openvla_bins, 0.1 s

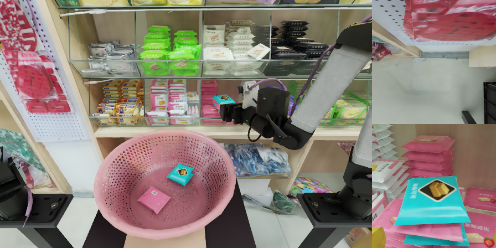R 170 -68 634, -30 -44 85, 95 -17 25, 76. L -576 -197 491, -1 46 89, 100 0 1, 94. Camera 415, -1 -83 -56

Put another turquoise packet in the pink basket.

128 127 130 128 128 129 203 128 128 128 128 128 128 255
